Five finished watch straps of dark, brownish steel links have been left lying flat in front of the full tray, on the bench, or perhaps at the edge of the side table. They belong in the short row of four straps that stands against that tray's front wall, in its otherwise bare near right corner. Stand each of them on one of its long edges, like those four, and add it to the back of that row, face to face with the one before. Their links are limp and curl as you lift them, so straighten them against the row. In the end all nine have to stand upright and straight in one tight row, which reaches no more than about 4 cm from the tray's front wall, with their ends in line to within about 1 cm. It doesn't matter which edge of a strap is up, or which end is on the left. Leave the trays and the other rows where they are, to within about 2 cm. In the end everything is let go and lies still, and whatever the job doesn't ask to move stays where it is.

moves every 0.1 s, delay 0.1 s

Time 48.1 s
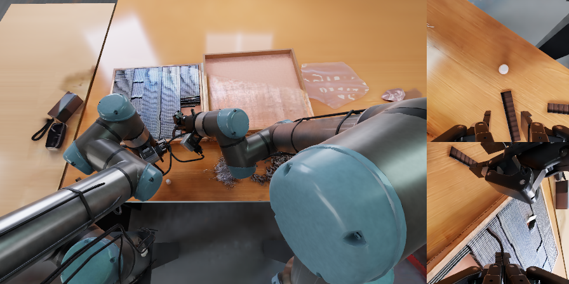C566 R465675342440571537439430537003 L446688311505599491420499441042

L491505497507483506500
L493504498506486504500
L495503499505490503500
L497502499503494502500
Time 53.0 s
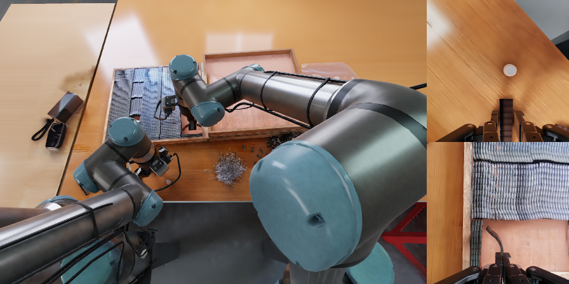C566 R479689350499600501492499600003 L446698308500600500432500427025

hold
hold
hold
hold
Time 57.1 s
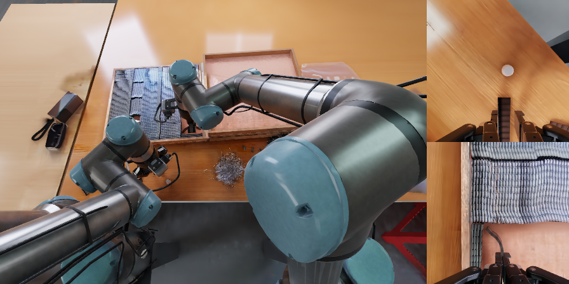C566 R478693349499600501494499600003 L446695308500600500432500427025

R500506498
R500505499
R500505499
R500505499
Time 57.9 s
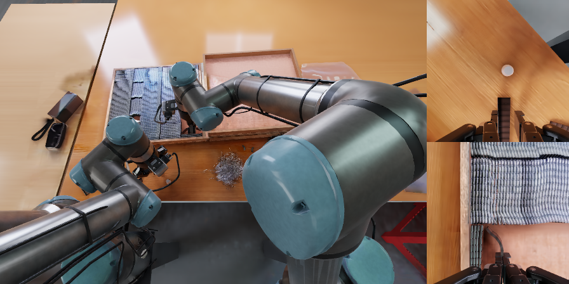C566 R478694349499600501494499600003 L446695308500600500432500427025

R501503499
R500503499
R500502500
hold
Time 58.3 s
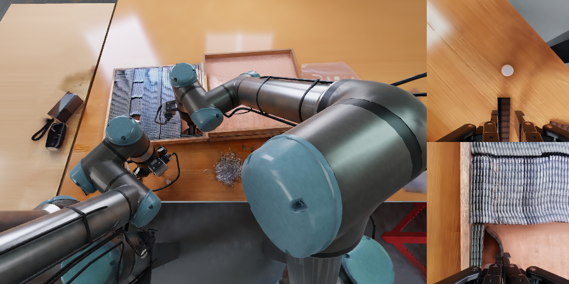C566 R478695349500600500494500600003 L446695308500600500432500427025

R500500500
hold
R500499500
R500498500
R500498500
hold
R500499500
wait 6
L501502501
L501507502
L501509502
L501508502
L500506501
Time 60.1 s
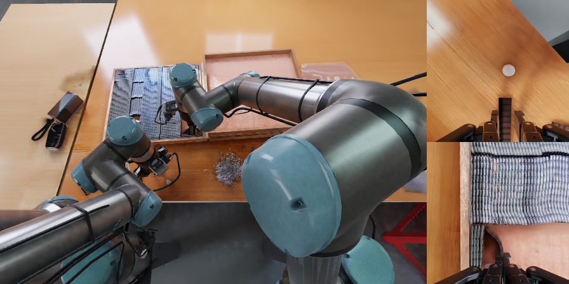C566 R478695349500600500494500600003 L446696308500600500432500427025

L500504500
L500502500
hold
hold
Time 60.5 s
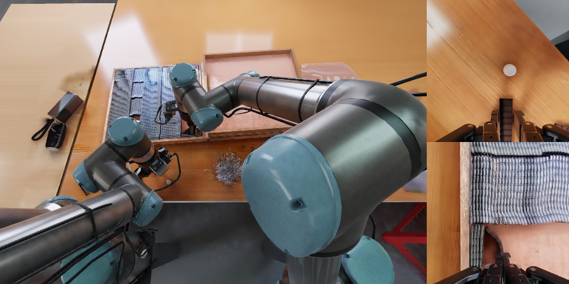C566 R478695349500600500494500600003 L446697308500600500432500427025

hold
hold
R500498500500500500514
R500498500500500500509
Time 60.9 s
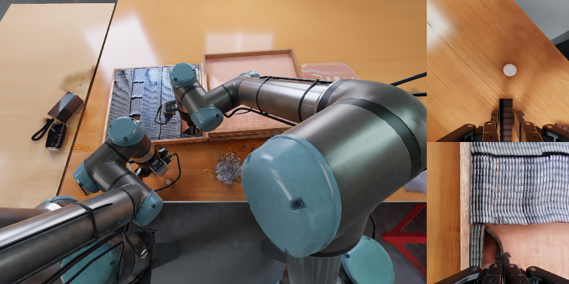C566 R478695349500600500494500600003 L446697308500600500432500427025

R500495500500500500509
R500491500500500500509
R500485500
R499481500
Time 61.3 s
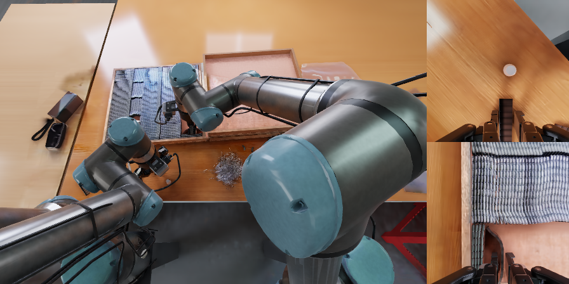C566 R478695349500600500494500600013 L446697308500600500432500427025

R499481500
R501486494500500500540 L500500500500500500475
R503492489500500500540 L500500500500500500475
R503496488500500500540 L500500500500500500475
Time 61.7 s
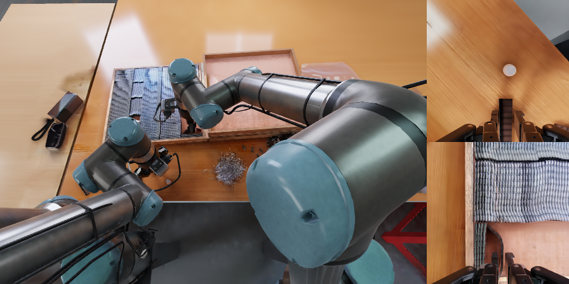C566 R478691348500600500494500600012 L446697308500600500432500427025

R505500484500499500540
R505501482500499500536 L500500500500500500483
R504501485500500500522 L500500500500500500483
R504504489500500500511 L500500500500500500483
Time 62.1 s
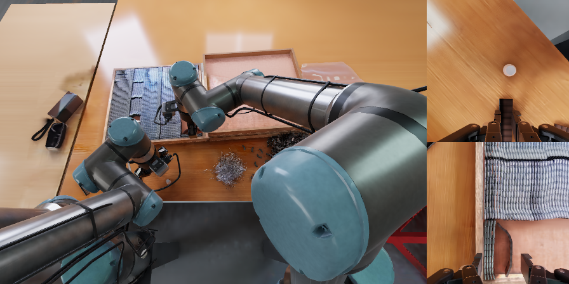C566 R479690345500600500493500600052 L446697308500600500432500427018

R503507495500500500511
R502512498 L500494500
R501517499 L500488500
R501518500 L500485500
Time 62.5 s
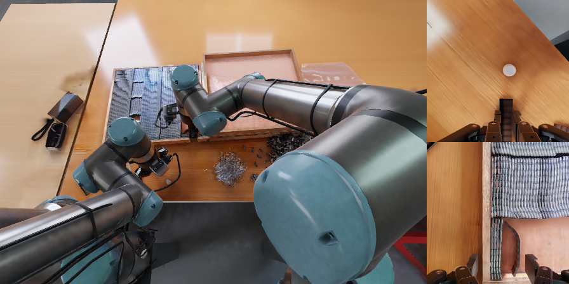C566 R480692343500600500493500600063 L446697308500600500432500427018

R500515499 L500481500
R500510499 L500479500
R500507498 L500477500
R500504498 L501476501
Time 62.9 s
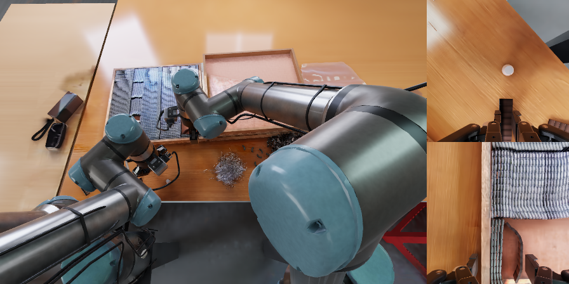C566 R480695343500600500493500600063 L446693308500600500432500427018

R500503498 L501475501
R500503497 L501475501
R500502497 L500475500
R500502498 L500480500
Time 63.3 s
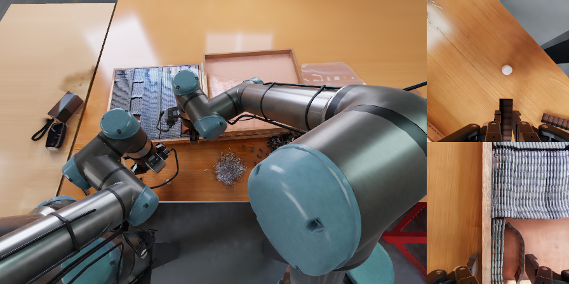C566 R480696342500600500493500600063 L446687308500600500432500427018

R501501493 L501485500500506496490
R502501488 L501489500501513492490
R503500482 L501493500501518488490
R503499479 L502494501502522485490
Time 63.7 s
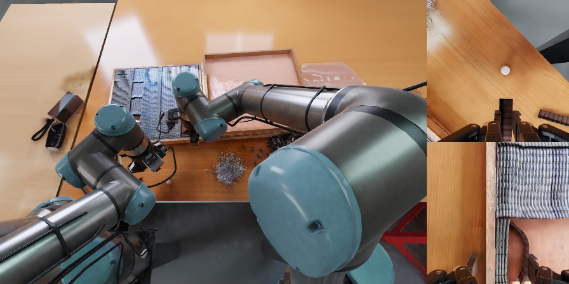C566 R481697341500600499493501600063 L446683308502600500429502430018

R502499482 L501496500502524484490
R501499486 L501496500503525483490
R497499493 L501496500503525483490
R494499500 L501496500503525483490
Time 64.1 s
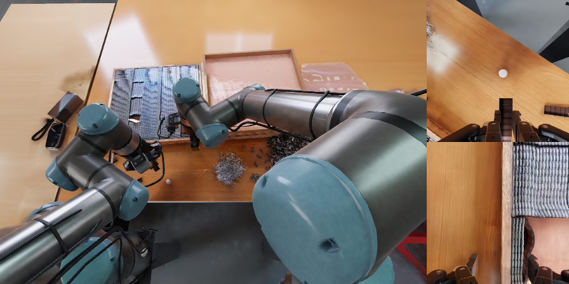C566 R481697336500600499493501600063 L446682308515599500418513445018

R488498504 L501496500503525483490
R484498506 L501496500503525483490
R480499505 L502496500502524484490
R477500503 L502496501502523485490
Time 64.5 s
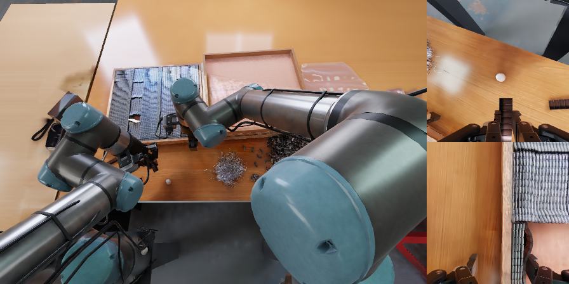C566 R479696337500600500493500600063 L447681308528596497411526463018

R479500502 L502496501502520487490
R481500499 L501496500502520487490
R484500497 L501496500502521486490
R489500495 L501496500502523485490
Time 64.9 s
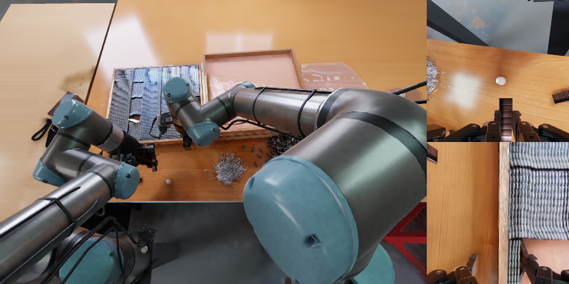C566 R474696337500600500493500600063 L447680308539592492409537480018

R493500493 L501496500503524484490
R496500494 L501496500503525483490
R498499495 L501496500503525483490
R499499496 L501495500502525483490
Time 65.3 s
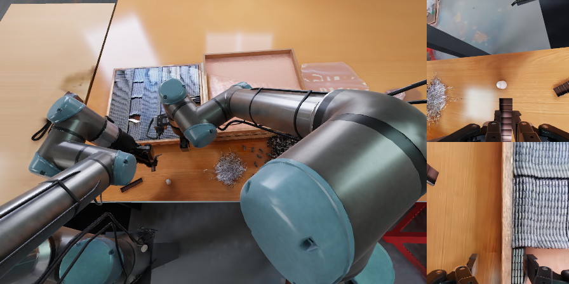C566 R472696336500600500493500600063 L447679308548587486412548499018

R499499497 L501495500502525483490
R499498500 L501495500502525483490
R499497503 L501495500502525483490
R499491503 L500496500502522485490
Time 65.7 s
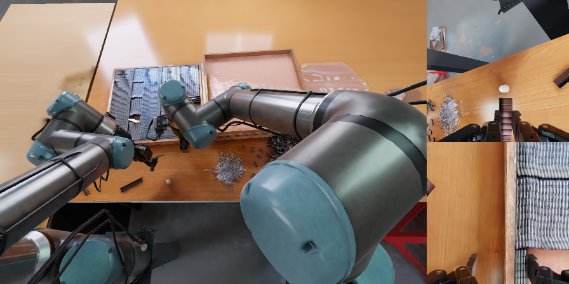C566 R472697335500600499493501600063 L448678308555580476422560518018

R499485504 L500496500502519487490
R500479503 L500497500502516488490
R500477503 L500497500501514490490
R500477504505494503500 L500498500501510493490
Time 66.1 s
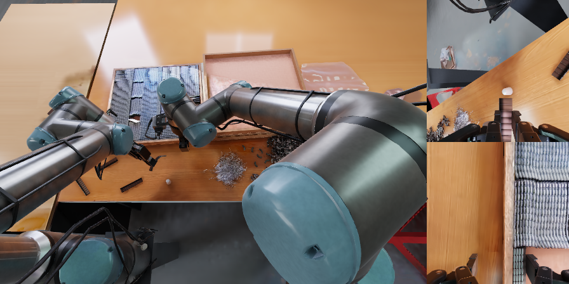C566 R472694335500600499493501600063 L448677307559574467433568531018

R499479505509488506500 L500499500500507495490
R498480505514483508500 L500499500500504497490
R498481506516480510500
R498482506518478511500
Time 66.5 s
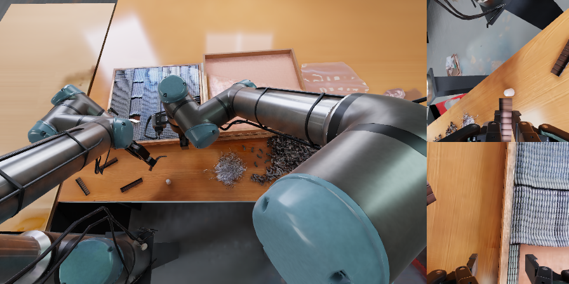C566 R472689336496600505485494599063 L448677307560571463439571536018

R497482506518477511500
R497482505519476511500
R497481505519476511500
R497481505519476511485
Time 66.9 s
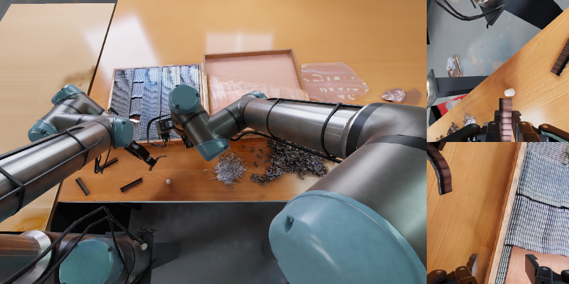C566 R471685337485597518468478592063 L448677307561570463440571537018

R497481505519477511485
R498485504514482509485
R498486504514483508490
R499487503513484507500
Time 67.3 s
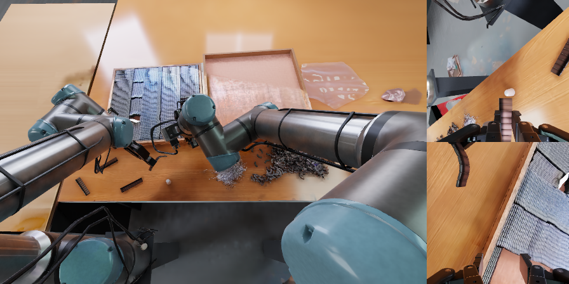C566 R470681338472592528455462581049 L448677307561570463440571537018

R499488503512485507500
R499488503512485507500
R499488503511486507500
R498489503510487506500
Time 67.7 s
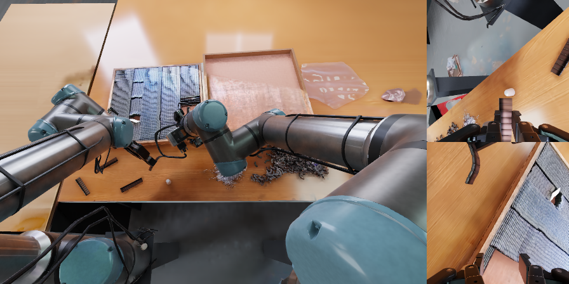C566 R470679339463587533448451570048 L448677308561570463440571536018

R498490503509488506500
R499491503509489505500
R499491503508490505500
R499492502508491504500
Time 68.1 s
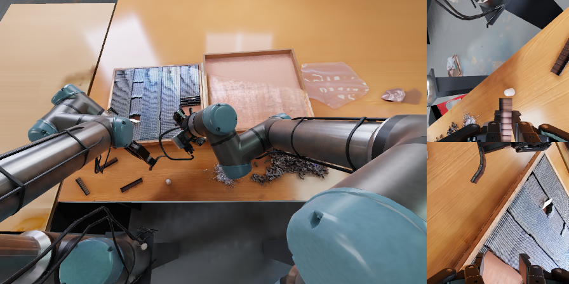C566 R469677339455582535443444560048 L448677308561570463440571536018

R499493502507492504500
R499494502506492504500
R500495502505493503500
R500496502504494503500
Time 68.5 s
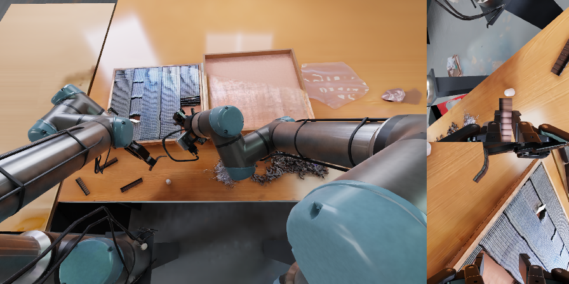C566 R469675340450579536441438553048 L448677307561570463440571536018

R500496502504494503500
R500496501504495503500
R500496501505494503500
R500496501505494503500
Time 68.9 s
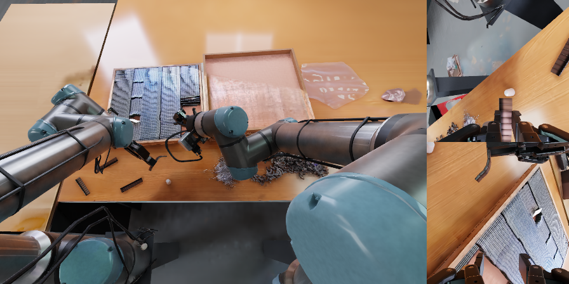C566 R469674340446576536440435547048 L448677307561570463440571537018

R500496502505494503500
R499496502505494502500
R499496502505494502500
R499496502505494502500
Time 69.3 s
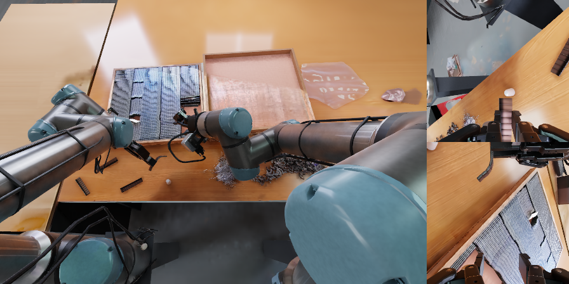C566 R468673340442573537440432542048 L448677307561570463440571537018

R500497501503496502500
R500498501502497502500
hold
hold
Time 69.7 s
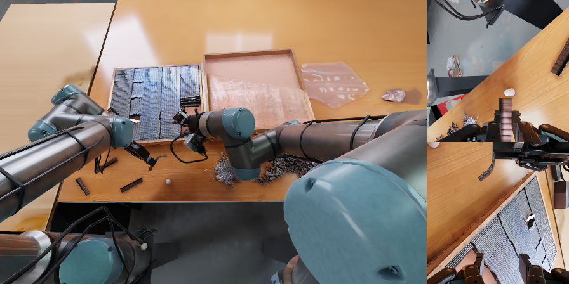C566 R468672340440571536439430537048 L448677307561570463440571536018

hold
hold
hold
hold
